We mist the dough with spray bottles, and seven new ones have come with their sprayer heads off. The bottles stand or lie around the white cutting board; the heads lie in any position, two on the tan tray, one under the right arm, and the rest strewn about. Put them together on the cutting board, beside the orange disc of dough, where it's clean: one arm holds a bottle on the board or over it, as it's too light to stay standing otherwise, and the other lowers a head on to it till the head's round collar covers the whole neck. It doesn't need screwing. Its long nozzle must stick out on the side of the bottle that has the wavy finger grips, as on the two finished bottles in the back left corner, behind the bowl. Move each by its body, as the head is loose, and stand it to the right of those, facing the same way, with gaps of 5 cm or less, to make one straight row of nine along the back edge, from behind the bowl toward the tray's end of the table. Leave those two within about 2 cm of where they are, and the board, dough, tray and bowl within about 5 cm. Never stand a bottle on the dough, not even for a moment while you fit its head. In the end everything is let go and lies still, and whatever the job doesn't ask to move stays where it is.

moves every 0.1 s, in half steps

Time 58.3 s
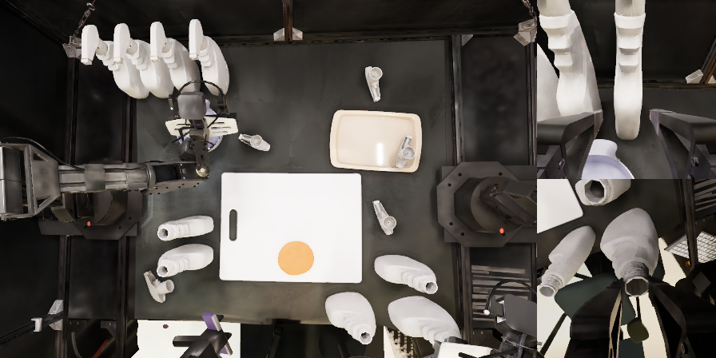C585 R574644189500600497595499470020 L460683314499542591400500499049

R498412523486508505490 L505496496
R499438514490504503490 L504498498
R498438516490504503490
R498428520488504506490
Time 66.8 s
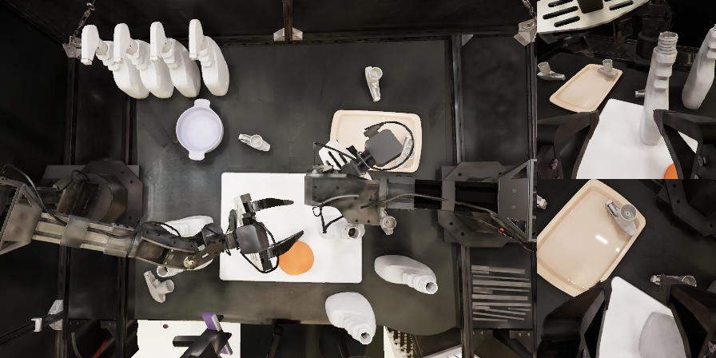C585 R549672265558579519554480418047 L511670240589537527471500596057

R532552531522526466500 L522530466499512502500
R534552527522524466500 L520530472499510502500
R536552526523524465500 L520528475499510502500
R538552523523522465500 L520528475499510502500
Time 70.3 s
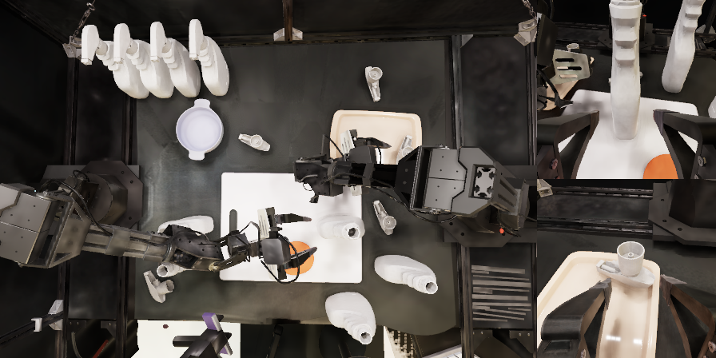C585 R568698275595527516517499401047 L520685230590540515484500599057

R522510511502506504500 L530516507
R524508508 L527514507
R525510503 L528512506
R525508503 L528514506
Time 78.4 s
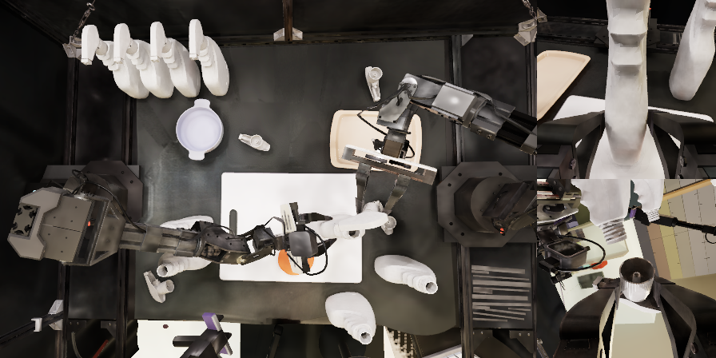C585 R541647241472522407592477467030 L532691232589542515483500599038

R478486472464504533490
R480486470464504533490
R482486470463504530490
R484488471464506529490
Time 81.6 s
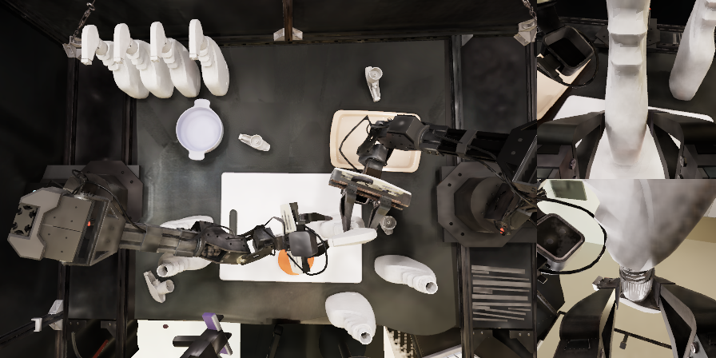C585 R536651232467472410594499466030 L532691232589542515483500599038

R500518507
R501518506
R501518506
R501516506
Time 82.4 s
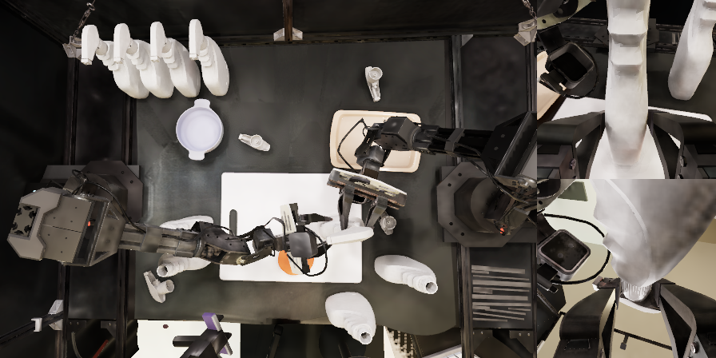C585 R535656232466472410594499465030 L532691232589542515483500599038

R499506504
R499504504
R502502504
R500502503
R501502506
R500502503
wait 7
R500498500499500502519
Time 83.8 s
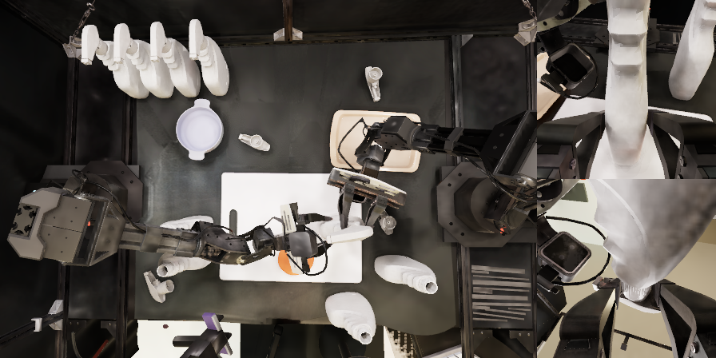C585 R535657232466472410594499465030 L532691232589542515483500599038

R500500500500500500519
R499500502500500500516
hold
hold
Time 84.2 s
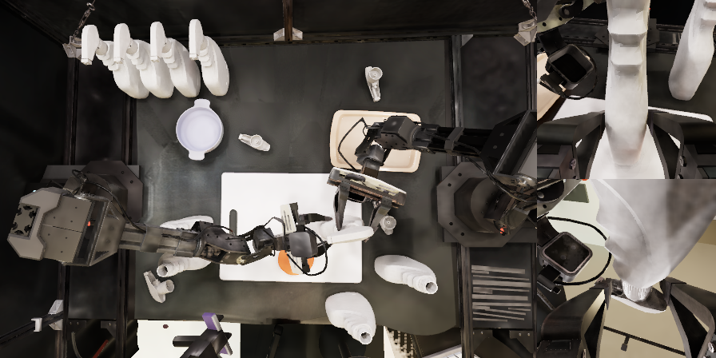C585 R535657232466472410594499465047 L532691232589542515483500599038

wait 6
R505504511
R510506524
R511508533 L498478499
R509510531 L495460496
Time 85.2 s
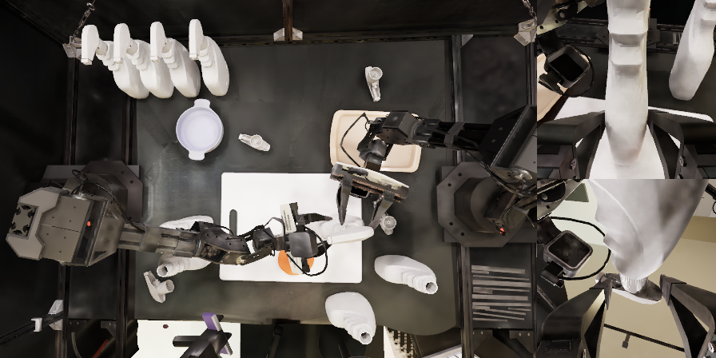C585 R537658236466472410594498465047 L532689232589542515483500599038

R508506530 L470454483500494497490
R507506527 L449462468498488499490
R506504519 L455480467498492499490
R503500517503500502500 L446484476499486502490
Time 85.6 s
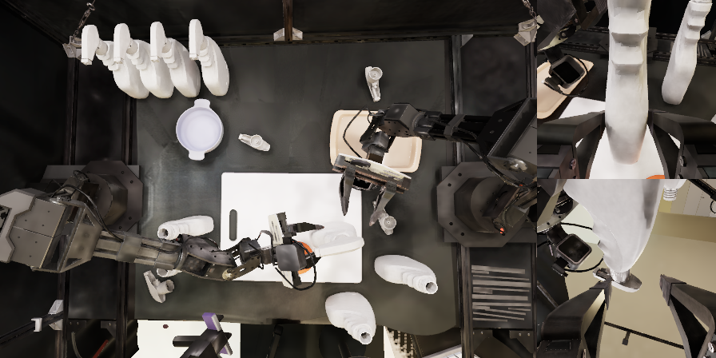C585 R539659240466472410594498465047 L526682228589541520478501598038

R500496517506498502500 L434478496499478502490
R500494520506498502500 L426472500500474500490
R499494514 L431474517500474503490
R500496507 L439478543500472503490
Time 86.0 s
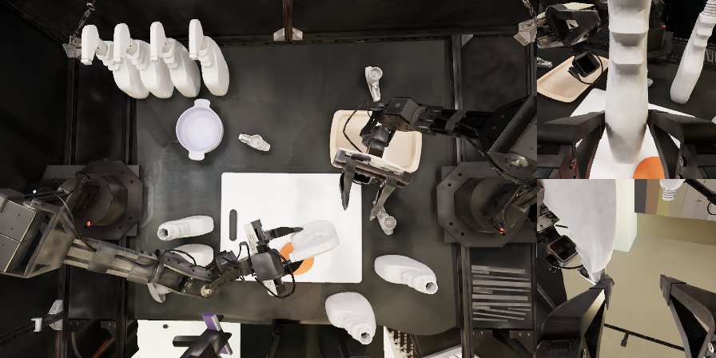C585 R539659242467474409594499466047 L515676229585540533464501593038

R498496503 L448480558500470503490
R499496502 L460486569500470503490
R499496502 L468492578500472503490
R499496502 L474496587500474503490
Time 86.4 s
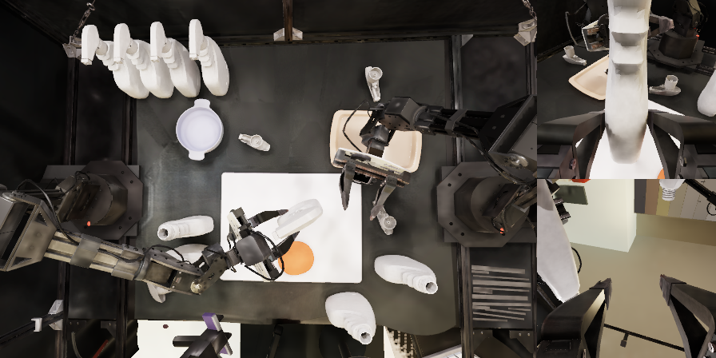C585 R539659243467474409594499466047 L508671241579540546448502586038

R499496502 L481502568502480504490
R499496502 L485504568502482504490
L486506574502480504490
L484504587502476504490
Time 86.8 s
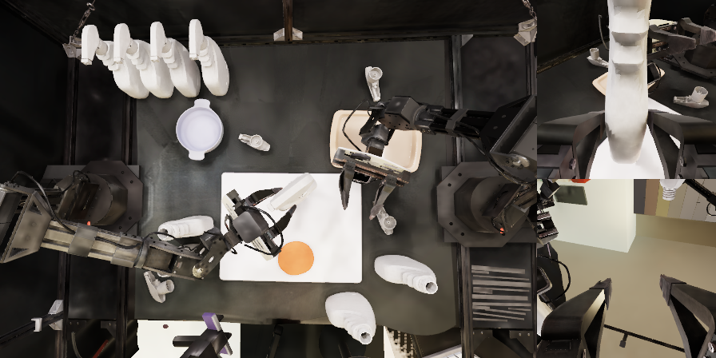C585 R539659243467474409594500466047 L506670253572541556438502579038

L487506569502482504490
L486508567502482504490
L487510572502482504490
L485510585502478504490
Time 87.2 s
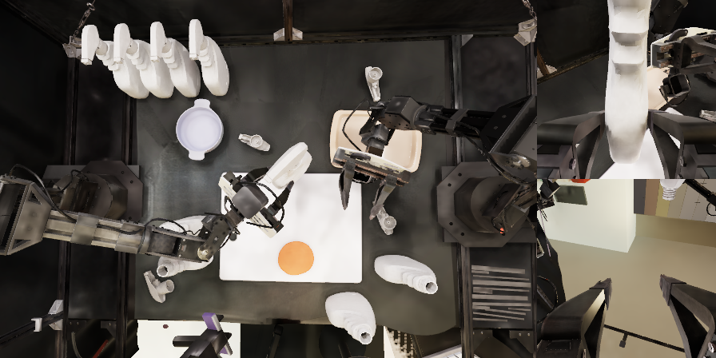C585 R539659243467474409594500466047 L504670265565541564430502571038

L488510568502482504490
L489510566503482502490
L488512571500482503490
L486514584500478503490
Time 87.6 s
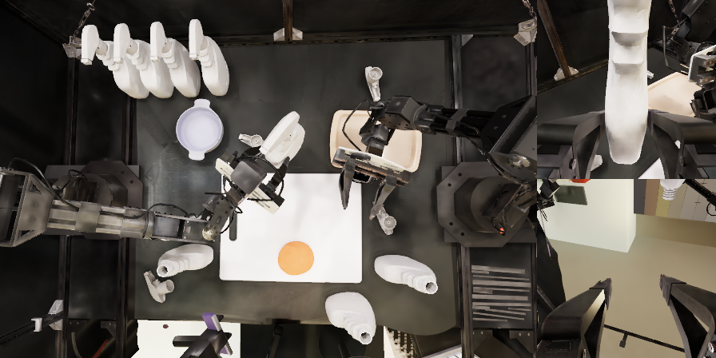C585 R539659243467474409594500466047 L502670275559541570423501564038

L492514566500482503490
L491516563500480503490
L490518569500478503490
L485520583500474503490
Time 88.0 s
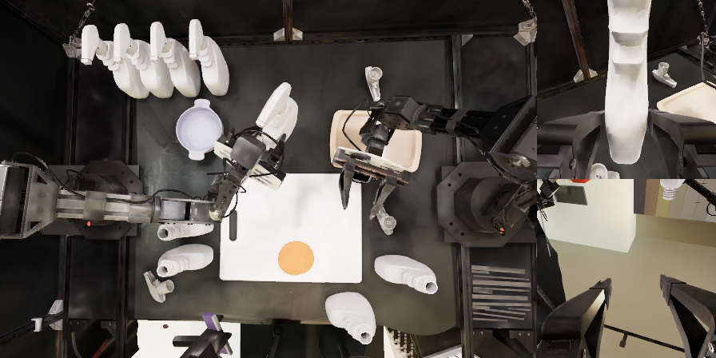C585 R539659243467474409594500466047 L499670289548541578415501552038

L489520566500480503490
L486522564500480503490
L482524566500478503490
L475526578502472501490
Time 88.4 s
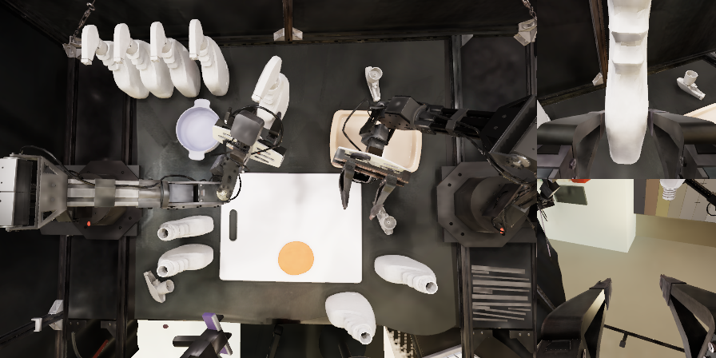C585 R539659243467474409594500466047 L496672300538541583409500541038

L481522563500478500490
L478524561499478502490
L474528563499474502490
L464532573499470502490
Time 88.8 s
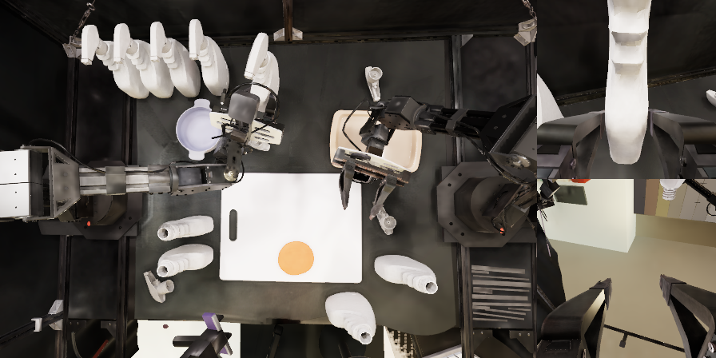C585 R539659243467474409594500466047 L491675311525541588404501527038

L473526554500478503490
L469528549500478503490
L464534550500474500490
L457538556500470500490
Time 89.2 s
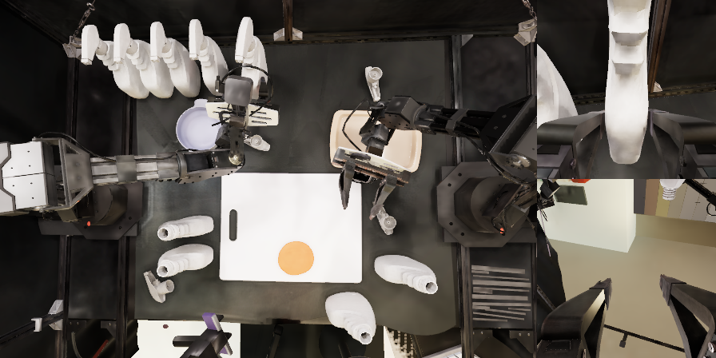C585 R539659243467474409594500466047 L485678320512541591401501513038

L469530542499480502490
L477534528500486503490
L482540519500488503490
L481542516500488503490
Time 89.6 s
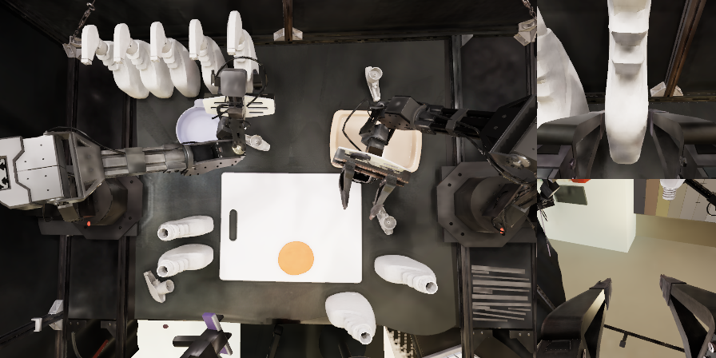C585 R539659243467474409594500466047 L481682325504541591400501503038

L483536517500490503490
L489532512
L494530508
L496530505
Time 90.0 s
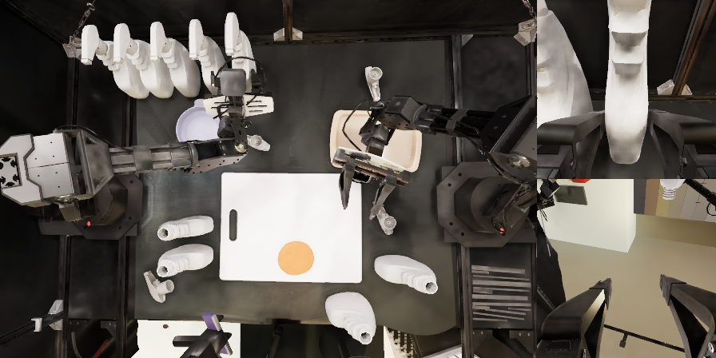C585 R539659243467474409594500466047 L480686326501541591400501500038

L496530505
L495532504
L495532504
L495528504
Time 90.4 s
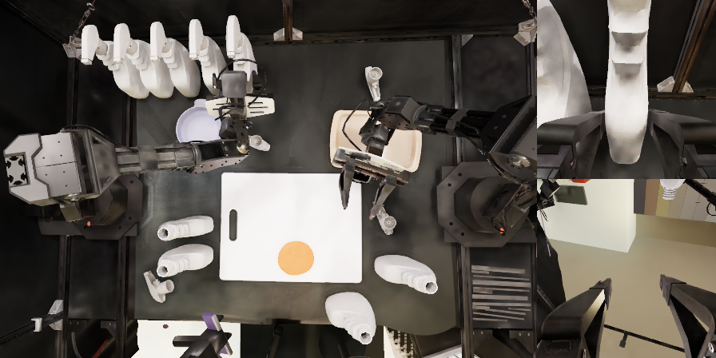C585 R539659243467474409594500466047 L480688326501540591400502500038

L495522504
L495518504
L493518503
L493518503
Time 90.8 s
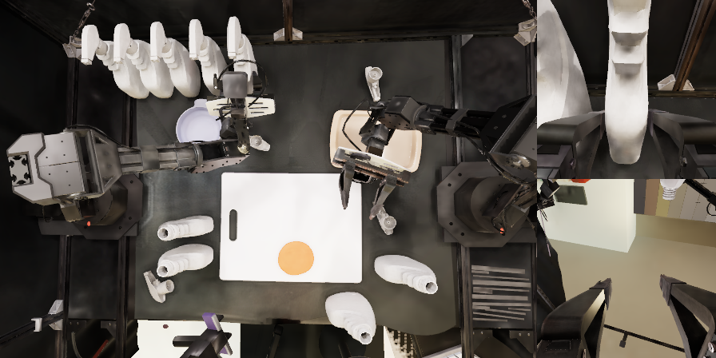C585 R539659243467474409594500466047 L480690326501540591400501500038

L493514503
L494510501
L497506500
hold
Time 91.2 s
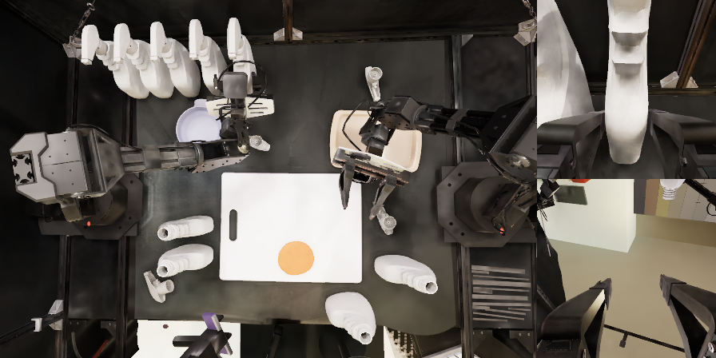C585 R539659243467474409594500466047 L479691326500541591400500500038

hold
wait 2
R497502500504500505500 L500500500500500500514
R493506503509502511500 L500500500500500500512
R487512508518504523500 L500500500500500500511
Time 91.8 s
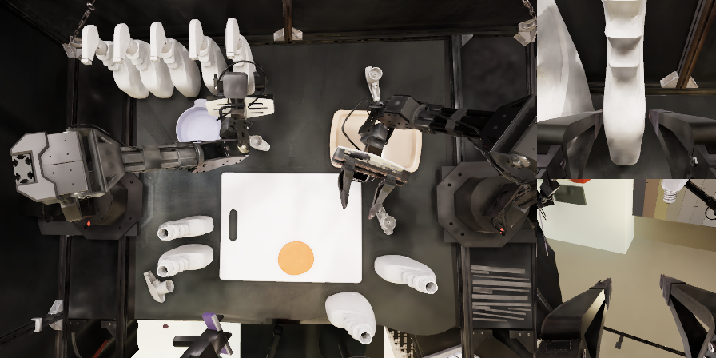C585 R538659243467476409594505465047 L479691326500541591400500500049

R483518513523504529500
R480520518527504532500 L498490482
R479522519528506533500 L499482460
R478524524529506536500 L503470435498500499508
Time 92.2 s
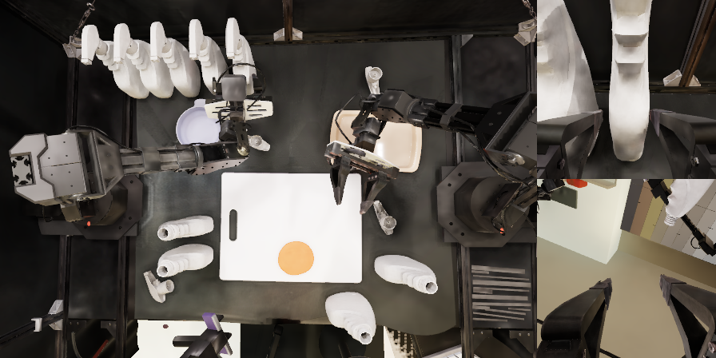C585 R535662245469484406589530466047 L478690324498541591400499498051

R477526525529506536500 L507460419500502497508
R478526526525506533500 L512462412495498489500
R480524525524504532500 L515468412491492481500
R484518523520504524500 L514474429490492480500
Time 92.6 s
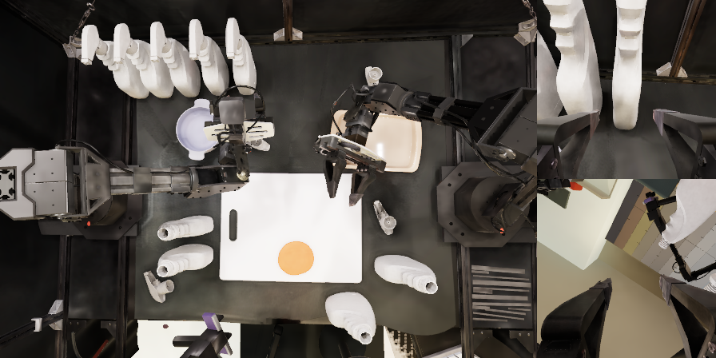C585 R532666249469492405580552470047 L479686310498544590400504496057

R484518523520504524500 L523474428486490475500
R482520524522506528500 L528476424483486468500
R484518523518504526500 L526478433486488472500
R482520524518504526500 L529480430484490471500
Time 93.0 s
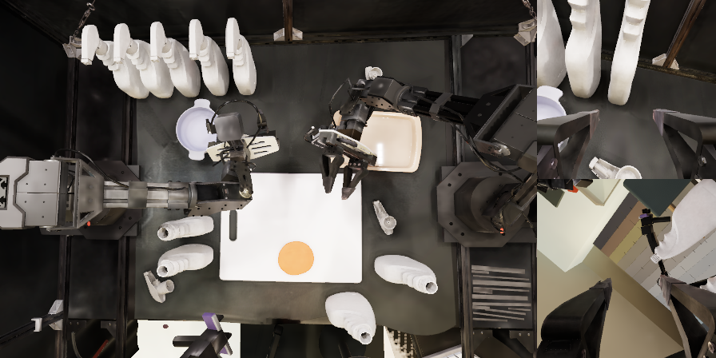C585 R529669251468498405572565474047 L482685300498551586402516488057

R481520526520504530500 L531482423481488469500
R484516523517506525500 L527482436484490474500
R484518525518506526500 L529484430483490473500
R482520529522506531500 L531484423480488470500
